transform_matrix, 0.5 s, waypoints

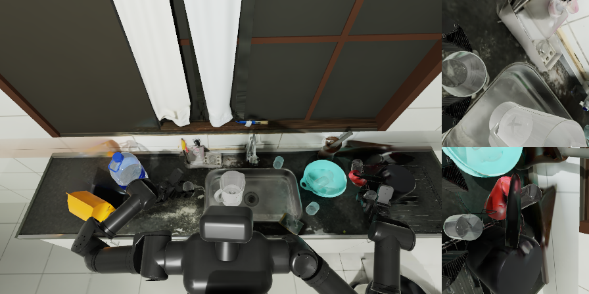R 303 -711 209, 65 -41 -64, -40 -90 18, 80. L 401 204 120, 43 -44 -79, -71 -70 0, 56. Camera -113 4 1321, 54 1 -84, -1 -100 -2
right matrix: 0.649 -0.398 0.648 0.303 -0.141 -0.900 -0.412 -0.711 0.747 0.176 -0.641 0.209; gripper: 0.080
left matrix: 0.554 -0.712 0.432 0.401 -0.560 -0.703 -0.439 0.204 0.616 0.001 -0.787 0.120; gripper: 0.056

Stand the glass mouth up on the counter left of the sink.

right matrix: 0.653 -0.406 0.640 0.303 -0.124 -0.890 -0.439 -0.720 0.748 0.207 -0.631 0.208
left matrix: 0.544 -0.718 0.434 0.402 -0.560 -0.696 -0.449 0.203 0.625 0.002 -0.781 0.113; gripper: 0.016
